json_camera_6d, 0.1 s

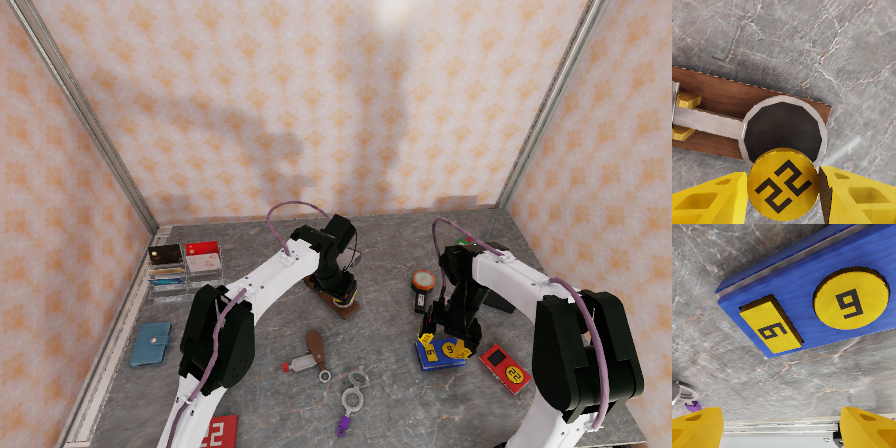R 232 271 732, -23 86 45, 93 33 -17, 59. L 8 173 839, 23 57 79, 85 27 -45, 35. Camera 800, -1 -69 -72
{"right": {"position": [0.232, 0.271, 0.732], "rotation": [0.293, -0.380, 0.877, 0.928, 0.333, -0.166], "gripper": 0.059}, "left": {"position": [0.008, 0.173, 0.839], "rotation": [0.470, -0.777, 0.419, 0.851, 0.273, -0.448], "gripper": 0.035}}

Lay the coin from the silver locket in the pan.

{"right": {"position": [0.232, 0.271, 0.732], "rotation": [0.292, -0.381, 0.877, 0.929, 0.333, -0.164], "gripper": 0.058}, "left": {"position": [0.017, 0.165, 0.845], "rotation": [0.468, -0.803, 0.369, 0.842, 0.280, -0.461], "gripper": 0.030}}
